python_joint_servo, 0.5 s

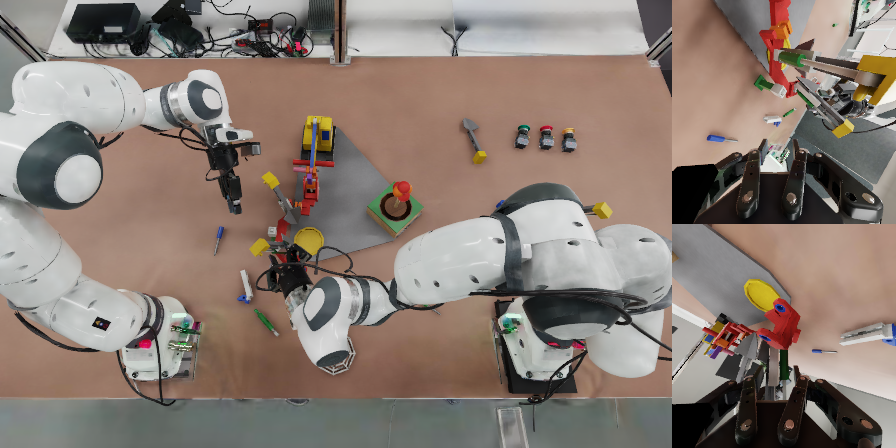R joints 75 34 15 -108 -99 123 -72, 171 178 148, 77 42 -48, -61 69 -38, 48. L joints -23 19 3 -121 -26 88 46, 284 302 173, -81 -17 -56, -40 -52 75, 40. Camera -83 20 1058, 34 0 -94, 0 -100 0
right.servo_j([1.301, 0.589, 0.268, -1.883, -1.732, 2.149, -1.255])
right.gripper.move(0.048)
left.servo_j([-0.405, 0.323, 0.054, -2.115, -0.452, 1.537, 0.801])
left.gripper.move(0.040)

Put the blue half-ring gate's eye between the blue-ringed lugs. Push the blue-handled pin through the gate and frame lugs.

right.servo_j([1.333, 0.466, 0.326, -1.994, -1.505, 1.998, -1.217])
right.gripper.move(0.049)
left.servo_j([-0.393, 0.392, 0.024, -2.042, -0.351, 1.515, 1.306])
